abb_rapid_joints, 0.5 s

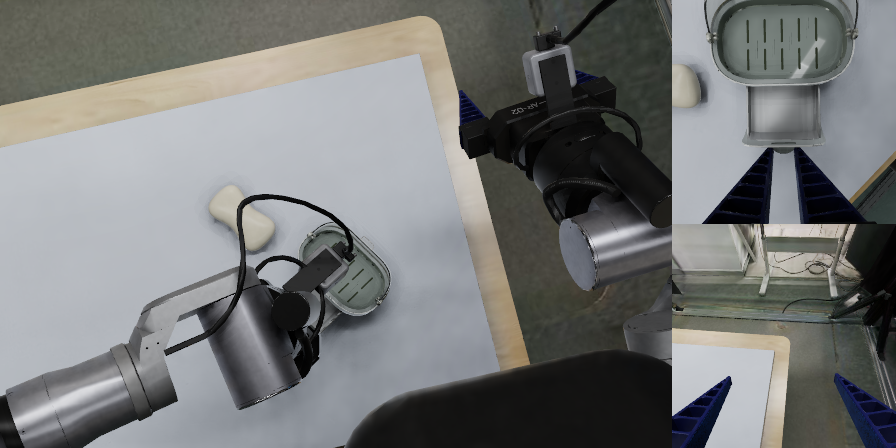R joints 2 -8 1 -120 -12 56 -94, 439 -222 227, 81 11 -58, 12 -99 -2, 103. L joints -40 39 -73 -105 36 69 69, 242 83 70, 10 -15 -98, -85 -53 0, 22. Camera 163 38 1125, 18 -4 -98, -22 -98 0
T_ROB_R: MoveAbsJ [1.8,-7.9,0.6,-120.0,-12.4,56.2,-93.7], vmax, fine, tool0;
T_ROB_R: g_MoveTo 103.4;
T_ROB_L: MoveAbsJ [-40.4,38.9,-73.5,-104.6,35.6,68.7,68.8], vmax, fine, tool0;
T_ROB_L: g_MoveTo 22.2;

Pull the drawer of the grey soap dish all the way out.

T_ROB_L: MoveAbsJ [-40.2,39.0,-73.5,-104.5,36.0,68.5,68.9], vmax, fine, tool0;
T_ROB_L: g_MoveTo 41.0;
